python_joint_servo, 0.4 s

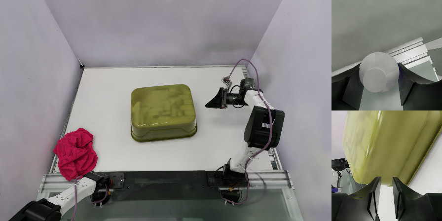R joints -13 103 70 -43 -69 -17, 346 -233 149, 31 89 -33, 40 -44 -80, 19. L joints 157 123 91 -6 -1 2, -538 509 86, -74 27 -61, 37 93 -4, 50. Camera -160 -10 949, 51 0 -86, -2 -100 -1
right.servo_j([-0.227, 1.795, 1.220, -0.755, -1.211, -0.290])
right.gripper.move(0.019)
left.servo_j([2.748, 2.148, 1.591, -0.100, -0.021, 0.043])
left.gripper.move(0.050)

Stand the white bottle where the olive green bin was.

left.servo_j([2.747, 2.021, 1.699, -0.330, -0.018, 0.035])
left.gripper.move(0.008)
